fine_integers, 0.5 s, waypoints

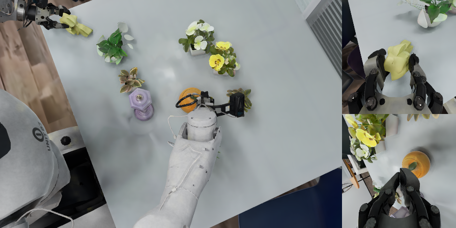R 582 4 158, 39 50 -77, -25 -75 -61, 0. L 243 536 61, 84 -40 -36, -42 -91 0, 42. Camera 348 -233 1191, 10 22 -97, 91 -41 0
58216,388,15831,-24468,4947,-4057,0,24328,53594,6102,23499,-5233,16085,4216

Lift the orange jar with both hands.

60282,-1305,13636,-22990,9759,-3354,0,24257,53617,6058,23499,-5217,16092,9536
